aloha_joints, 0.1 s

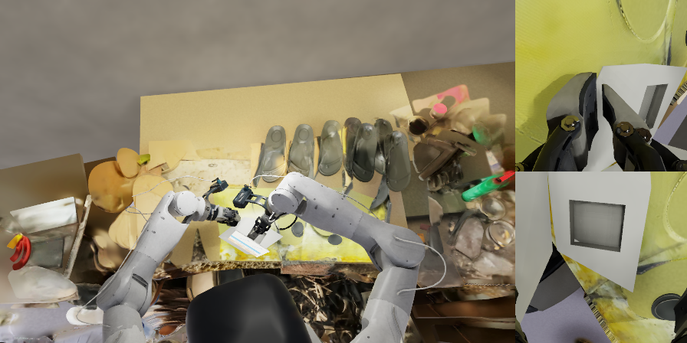R joints -9 -55 3 -89 5 1 75, 439 -54 92, 0 37 -93, 80 -56 -22, 126. L joints 41 -73 -35 -56 -6 -1 -65, 499 19 15, 0 -73 -69, -23 -67 71, 2. Camera 22 -23 1226, 48 -3 -88, -10 -100 -2
[0.713, -1.266, -0.613, -0.979, -0.105, -0.021, -1.139, 0.02, -0.163, -0.964, 0.049, -1.548, 0.082, 0.010, 1.300, 1.00]

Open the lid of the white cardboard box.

[0.720, -1.266, -0.606, -0.977, -0.097, -0.023, -1.134, 0.03, -0.126, -0.959, 0.008, -1.609, 0.082, 0.058, 1.282, 1.00]
